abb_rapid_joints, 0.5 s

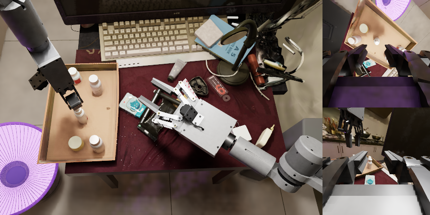R joints 115 -86 -125 -71 -33 -3 43, 479 52 183, 62 78 -8, 77 -60 21, 39. L joints -25 73 74 -86 25 -32 26, 484 245 162, -1 0 -100, 84 54 -1, 42. Camera 193 61 756, 40 -5 -92, -5 -100 4
T_ROB_R: MoveAbsJ [114.8,-86.3,-124.6,-71.1,-33.1,-3.1,43.1], vmax, fine, tool0;
T_ROB_R: g_MoveTo 38.9;
T_ROB_L: MoveAbsJ [-25.4,73.5,74.0,-85.7,25.3,-31.9,25.7], vmax, fine, tool0;
T_ROB_L: g_MoveTo 42.0;

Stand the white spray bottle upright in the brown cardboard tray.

T_ROB_R: g_MoveTo 39.7;
T_ROB_L: MoveAbsJ [-26.1,73.3,74.0,-86.2,25.3,-32.3,25.6], vmax, fine, tool0;
T_ROB_L: g_MoveTo 43.2;
